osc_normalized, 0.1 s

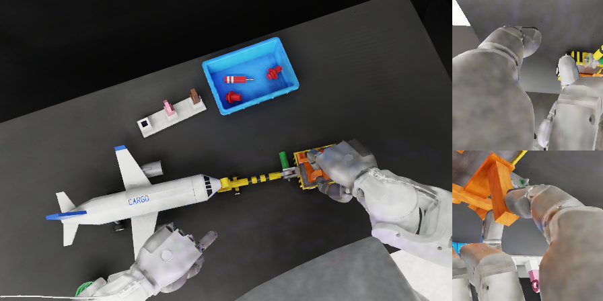R 317 -167 104, 3 13 -99, -99 16 -1, 10, tips -38 -90 191, -35 -106 191, -19 -80 96, 0 -82 92, 20 -87 81. L 253 108 136, -1 -34 -94, 71 -67 23, 26, tips -43 83 195, -40 115 196, -17 78 100, 1 80 93, 21 83 84. Camera 256 60 998, 19 -7 -98, -35 -94 0

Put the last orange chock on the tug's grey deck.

[-0.006, -0.016, -0.023, 0.000, 0.000, 0.000, 1.00, 0.000, 0.000, 0.000, 0.000, 0.000, 0.000, 0.000, 0.000, 0.000, 0.000, 0.000, 0.000, 0.000, 0.000, 0.000, 0.000, 0.000, 0.000, 0.000, 0.000, 0.000, 0.40, 0.000, 0.000, 0.000, 0.000, 0.000, 0.000, 0.000, 0.000, 0.000, 0.000, 0.000, 0.000, 0.000, 0.000, 0.000]
